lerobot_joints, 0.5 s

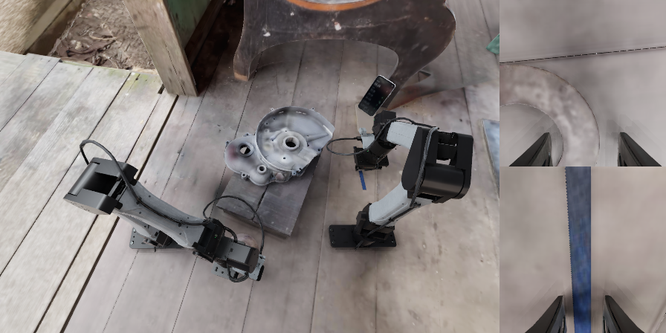R joints -12 90 44 -40 -1 -12, 245 -361 13, 7 1 -100, -1 -100 -1, 28. L joints -110 80 34 -29 0 -1, -83 78 17, -9 -24 -97, -95 32 1, 46. Camera -198 40 850, 47 0 -88, 0 -100 0
{"right_j1.pos": -12.4, "right_j2.pos": 90.4, "right_j3.pos": 44.3, "right_j4.pos": -40.3, "right_j5.pos": -1.1, "right_j6.pos": -11.6, "right_grip.pos": 29, "left_j1.pos": -109.9, "left_j2.pos": 79.6, "left_j3.pos": 33.5, "left_j4.pos": -29.4, "left_j5.pos": -0.1, "left_j6.pos": -0.9, "left_grip.pos": 47}

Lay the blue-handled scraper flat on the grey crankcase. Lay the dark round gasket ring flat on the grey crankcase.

{"right_j1.pos": -12.1, "right_j2.pos": 91.1, "right_j3.pos": 42.6, "right_j4.pos": -36.5, "right_j5.pos": -1.3, "right_j6.pos": -11.9, "right_grip.pos": 29, "left_j1.pos": -109.9, "left_j2.pos": 79.7, "left_j3.pos": 32.1, "left_j4.pos": -27.7, "left_j5.pos": -0.1, "left_j6.pos": -0.5, "left_grip.pos": 47}
